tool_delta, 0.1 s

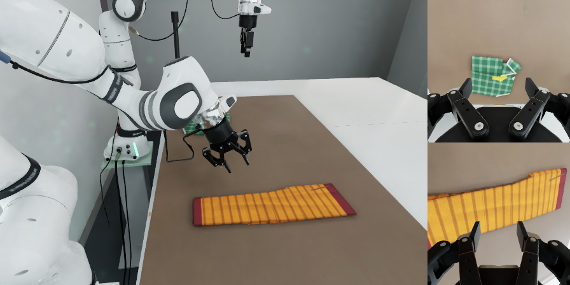R 70 450 662, 45 89 5, 89 -45 3, 55. L 136 253 1225, -4 100 -1, 8 -1 -100, 88. Camera 595, 0 49 87, 100 0 0

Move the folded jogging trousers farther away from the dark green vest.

R501536517508499496501 L500500500
